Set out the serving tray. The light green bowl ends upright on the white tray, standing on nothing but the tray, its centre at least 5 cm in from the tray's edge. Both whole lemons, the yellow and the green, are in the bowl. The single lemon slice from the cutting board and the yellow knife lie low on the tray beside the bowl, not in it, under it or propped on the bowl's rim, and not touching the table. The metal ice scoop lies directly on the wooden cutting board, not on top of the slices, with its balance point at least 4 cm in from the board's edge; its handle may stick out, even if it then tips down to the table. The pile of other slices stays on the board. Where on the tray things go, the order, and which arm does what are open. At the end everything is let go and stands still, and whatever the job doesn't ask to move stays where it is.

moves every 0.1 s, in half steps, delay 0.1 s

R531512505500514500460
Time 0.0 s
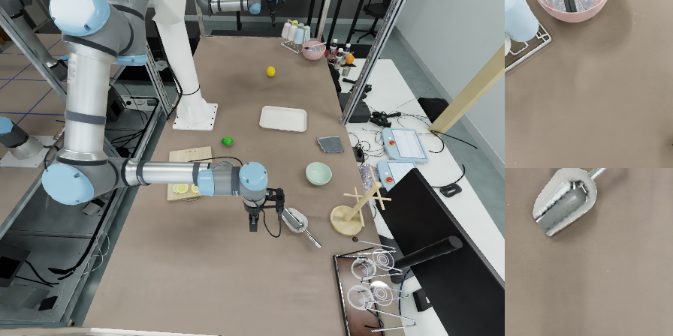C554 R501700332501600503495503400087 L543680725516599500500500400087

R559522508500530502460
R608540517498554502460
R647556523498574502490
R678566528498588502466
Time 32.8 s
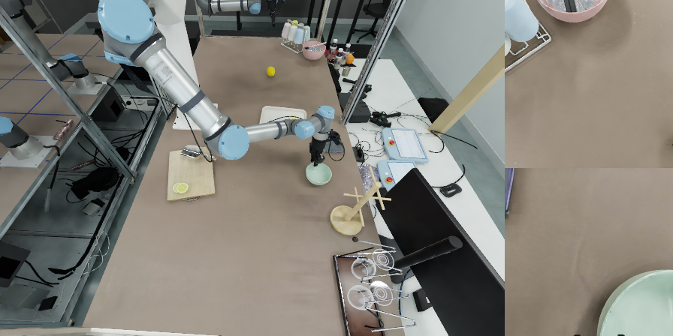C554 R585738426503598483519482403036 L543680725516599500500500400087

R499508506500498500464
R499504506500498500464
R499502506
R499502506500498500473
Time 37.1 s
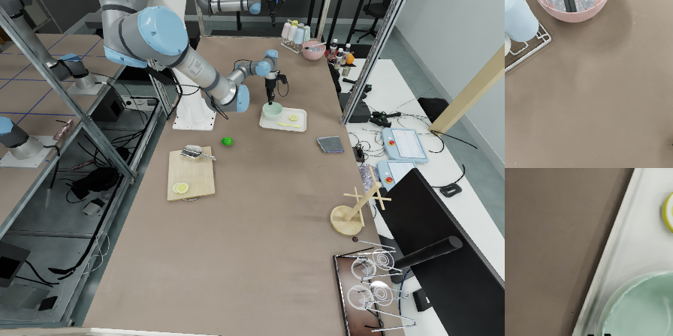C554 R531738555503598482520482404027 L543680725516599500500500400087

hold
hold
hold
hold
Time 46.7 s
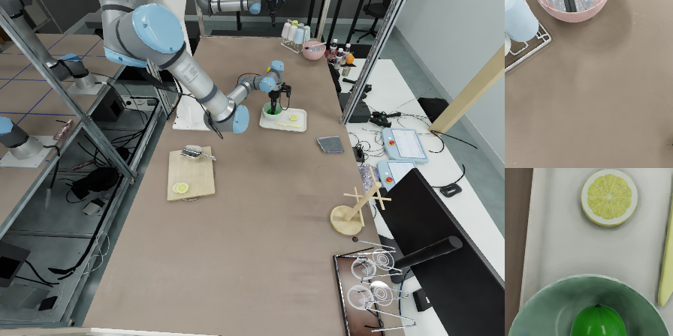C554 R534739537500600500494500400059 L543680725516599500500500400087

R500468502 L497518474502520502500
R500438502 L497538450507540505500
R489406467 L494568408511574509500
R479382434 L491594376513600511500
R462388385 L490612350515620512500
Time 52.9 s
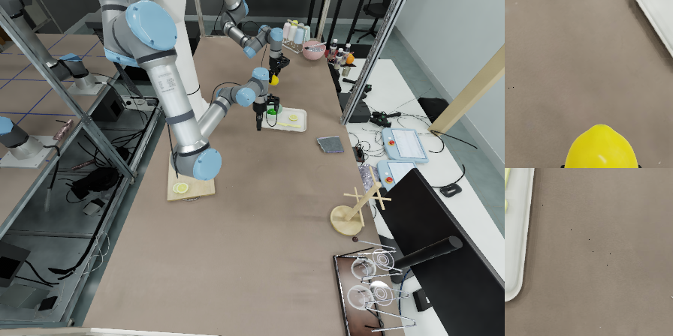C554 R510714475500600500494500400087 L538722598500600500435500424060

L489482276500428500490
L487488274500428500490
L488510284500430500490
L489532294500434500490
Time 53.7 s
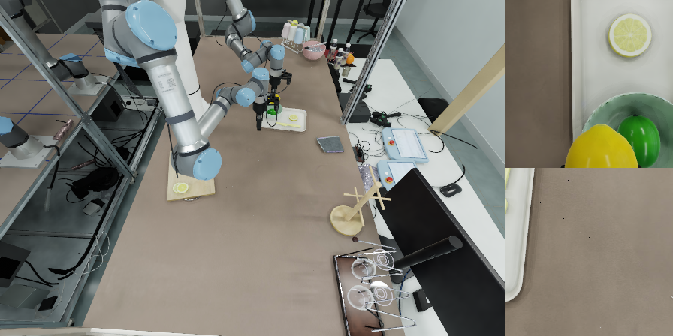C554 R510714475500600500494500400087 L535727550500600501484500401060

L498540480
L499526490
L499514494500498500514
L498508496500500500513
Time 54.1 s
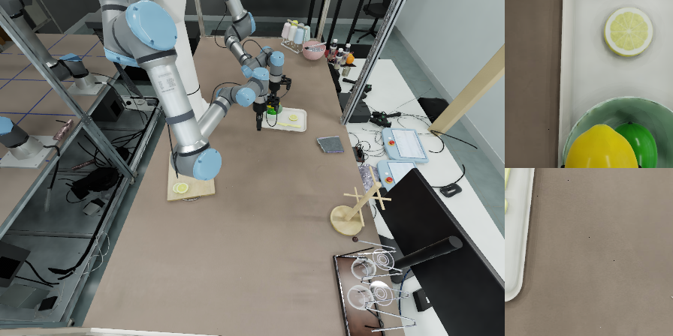C554 R510714475500600500494500400087 L535732548500600501486501401060

L498504496500500500513
L498502496500500500513
L500500496498500500513
hold
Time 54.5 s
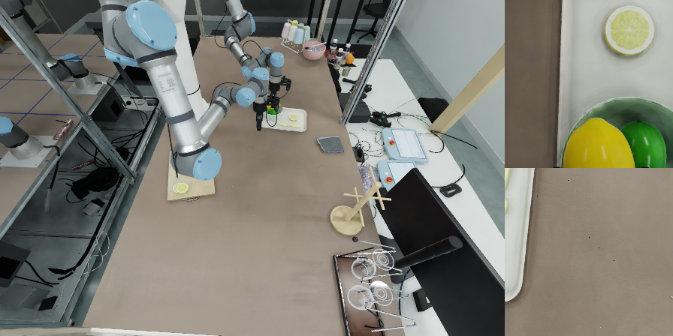C554 R510714475500600500494500400087 L535732548500600501486501401073

hold
hold
hold
hold
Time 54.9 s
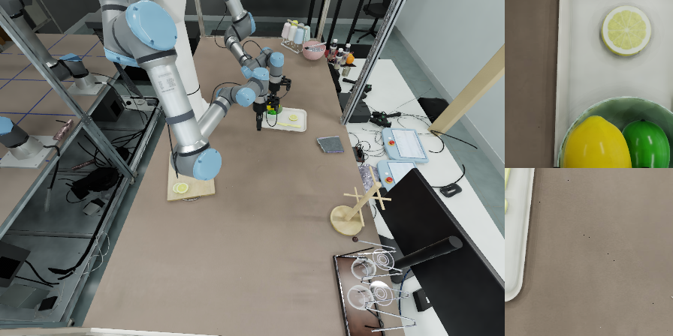C554 R510714475500600500494500400087 L535732547500600500486500401073

hold
L501466506
L499432508
L485400552
L470382596
L454388641
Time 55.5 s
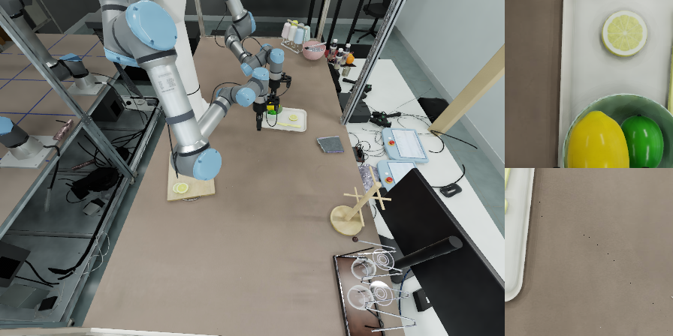C554 R510714475500600500494500400087 L534724550499600500486500401073

L442398673
L443420667502500500514
L447438652502500500515
L463460608502500500514
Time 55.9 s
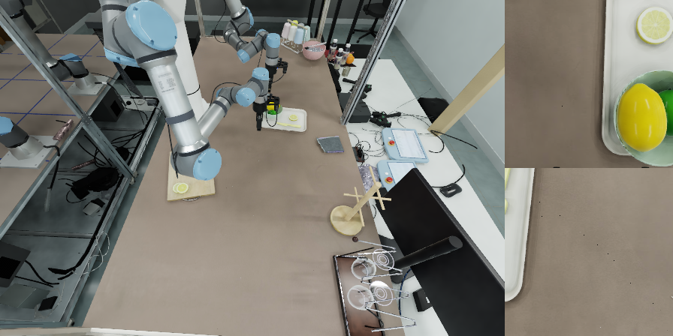C554 R510714475500600500494500400087 L528714567499600500486500401073

L475474571500500500515
L486486540500500498507
L494492521
L497496510
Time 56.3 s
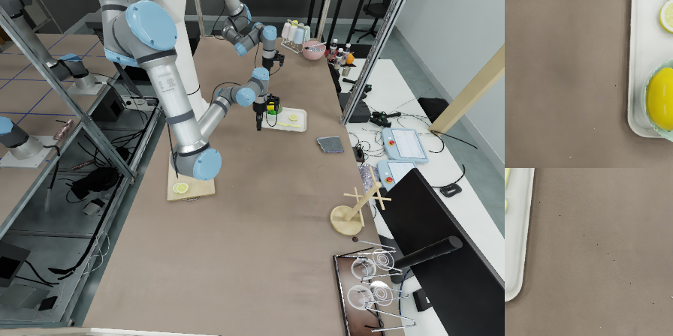C554 R510714475500600500494500400087 L525710577500600500486500401088

L500498504
hold
hold
hold
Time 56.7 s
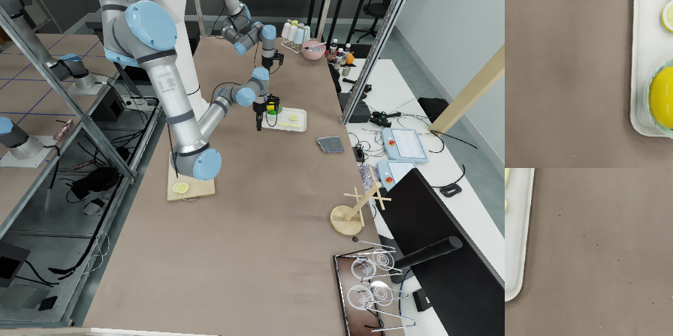C554 R510714475500600500494500400087 L525710578500600500486500401088

hold
hold
hold
hold
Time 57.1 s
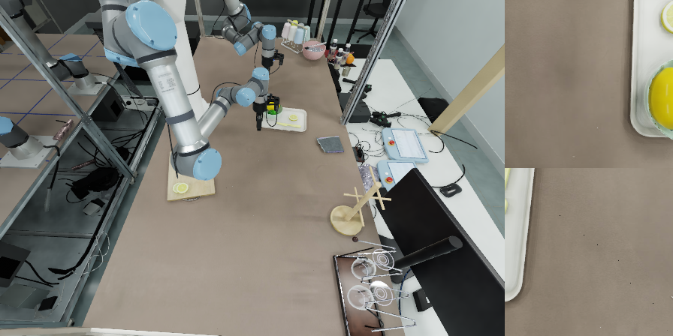C554 R510714475500600500494500400087 L525710578500600500486500401088

hold
hold
hold
hold
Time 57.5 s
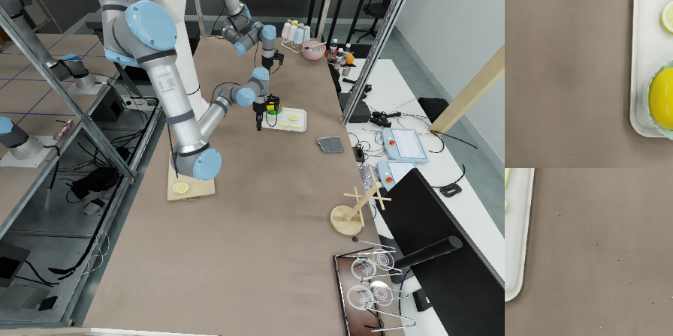C554 R510714475500600500494500400087 L525710578500600500486500401088

hold
hold
hold
hold
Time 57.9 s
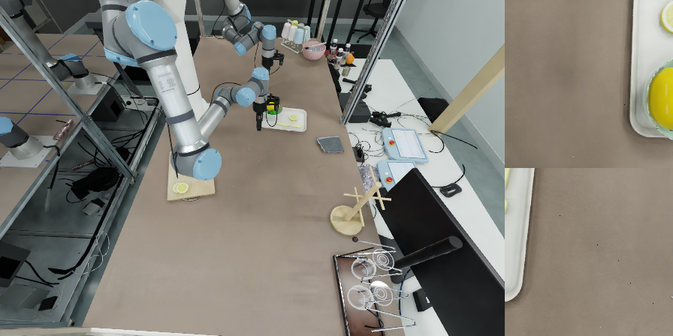C554 R510714475500600500494500400087 L525710578500600500486500401088

done
